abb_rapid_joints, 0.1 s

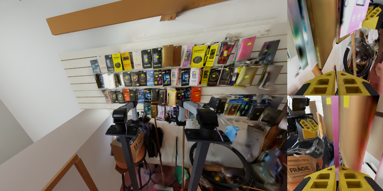R joints 7 191 98 77 -58 -13, 460 -53 49, 40 90 -14, 91 -41 -1, 2. L joints 3 193 101 68 67 19, 462 123 26, 41 -90 -16, -90 -42 7, 2. Camera -411 1 694, 91 18 -37, 16 -98 -8
T_ROB_R: MoveAbsJ [7.1,191.2,98.1,77.5,-58.1,-13.0], vmax, fine, tool0;
T_ROB_R: g_MoveTo 1.8;
T_ROB_L: MoveAbsJ [3.5,193.3,101.1,67.8,66.9,18.9], vmax, fine, tool0;
T_ROB_L: g_MoveTo 2.4;

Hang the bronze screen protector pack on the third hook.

T_ROB_R: g_MoveTo 0.0;
T_ROB_L: MoveAbsJ [3.4,191.0,101.7,66.8,67.5,20.7], vmax, fine, tool0;
T_ROB_L: g_MoveTo 25.9;
